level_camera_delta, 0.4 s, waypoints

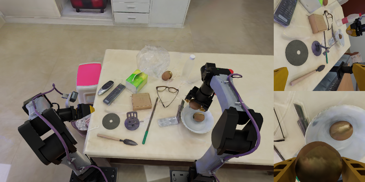R 307 697 405, -5 100 4, 81 6 -59, 59. L -219 671 347, 80 45 39, 56 -80 -22, 92. Camera 827, 1 82 57, 100 -1 0

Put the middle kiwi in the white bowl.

R514530440480515508495 L500500500500500500501
